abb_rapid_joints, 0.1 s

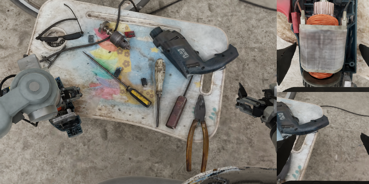R joints -79 36 16 137 61 -32 40, 419 -207 162, 80 13 -59, 18 -98 2, 92. L joints 43 -23 13 -117 -132 15 -75, 344 316 19, 15 8 -98, 48 -88 0, 92. Camera 115 60 974, 29 3 -96, 11 -99 0
T_ROB_R: MoveAbsJ [-79.4,35.7,16.2,137.4,61.5,-32.2,39.9], vmax, fine, tool0;
T_ROB_R: g_MoveTo 92.2;
T_ROB_L: MoveAbsJ [42.6,-23.3,13.1,-117.3,-132.3,15.0,-74.7], vmax, fine, tool0;
T_ROB_L: g_MoveTo 92.2;

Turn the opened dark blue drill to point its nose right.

T_ROB_L: MoveAbsJ [41.5,-22.5,14.8,-117.2,-132.5,14.9,-73.5], vmax, fine, tool0;
T_ROB_L: g_MoveTo 52.6;
